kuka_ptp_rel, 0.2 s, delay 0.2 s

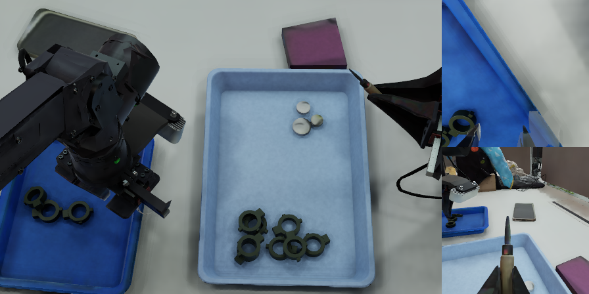R joints -5 124 61 62 -77 -1, 458 -175 121, 32 95 -1, 95 -32 -4, 10. L joints -25 118 97 -67 -1 12, 362 127 58, -2 1 -100, -60 -80 0, 36. Camera 12 -18 860, 46 3 -89, 0 -100 -3

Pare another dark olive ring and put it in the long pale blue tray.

R: GRIP(0.0)
L: PTP_REL {A1 1.26, A2 -0.17, A3 -0.40, A4 0.13, A5 0.00, A6 1.97}
